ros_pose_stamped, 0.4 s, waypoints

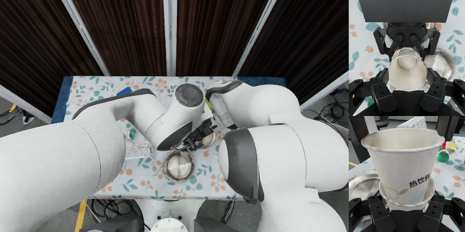R 416 -62 47, -39 81 -43, 90 44 0, 63. L 415 -68 148, 1 2 -100, -89 -45 -1, 65. Camera 186 -40 880, 39 0 -92, 2 -100 1
right_pose: {position: {x: 0.4163, y: -0.0618, z: 0.0474}, orientation: {x: -0.449, y: -0.717, z: -0.283, w: 0.452}}
right_gripper: {position: 0.0626}
left_pose: {position: {x: 0.4155, y: -0.0685, z: 0.1479}, orientation: {x: -0.850, y: 0.526, z: 0.001, w: 0.009}}
left_gripper: {position: 0.0650}

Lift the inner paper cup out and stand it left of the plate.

right_pose: {position: {x: 0.4120, y: -0.0617, z: 0.0598}, orientation: {x: -0.446, y: -0.710, z: -0.287, w: 0.463}}
right_gripper: {position: 0.0628}
left_pose: {position: {x: 0.4146, y: -0.0688, z: 0.2178}, orientation: {x: -0.848, y: 0.530, z: 0.001, w: -0.001}}
